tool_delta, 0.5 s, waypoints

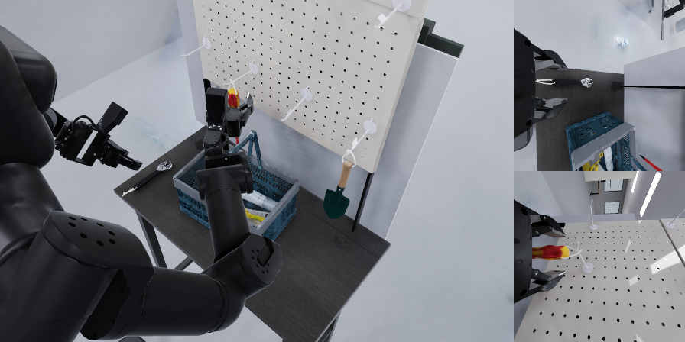R -60 667 847, 20 -1 98, 98 0 -20, 69. L -372 885 825, 39 82 43, 75 -1 -66, 59. Camera 1013, 0 75 66, 100 0 0

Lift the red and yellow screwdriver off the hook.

R499499500500500501459 L499500500500499501501
